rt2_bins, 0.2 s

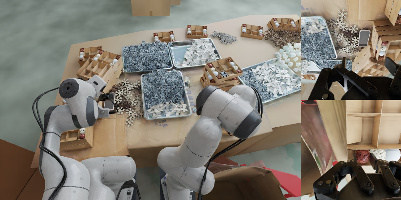R 320 -565 41, 3 -1 -100, 99 -15 3, 35. L 342 234 388, 46 -1 -89, -3 100 -3, 88. Camera -154 -38 1142, 54 2 -84, 0 -100 -2

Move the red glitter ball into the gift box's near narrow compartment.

0 128 128 135 128 128 129 254 128 128 128 128 128 128 0
